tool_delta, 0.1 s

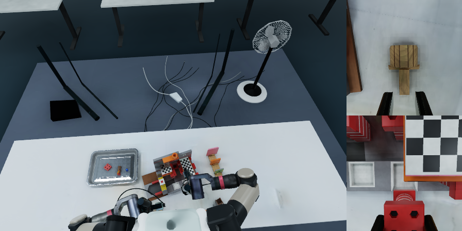R 84 1337 370, -8 97 24, 94 0 33, 40. L -159 1372 235, 26 96 7, 25 0 -97, 26. Camera 1426, -1 82 57, 100 2 0

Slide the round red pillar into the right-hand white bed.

R503500500500500500460 L500500500500500500501
